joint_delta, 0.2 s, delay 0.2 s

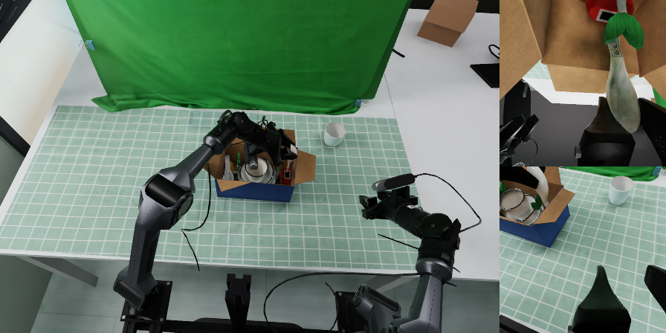R joints -28 55 -40 41 54 -66, 255 -299 201, 66 26 -71, 35 -94 -2, 47. L joints -29 122 -110 -46 55 -111, 410 -86 173, 13 -77 -63, 99 17 0, 36. Camera -121 29 938, 52 1 -85, 6 -100 3

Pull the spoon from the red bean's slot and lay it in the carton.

R500500500500500500499 L502488509491488519493
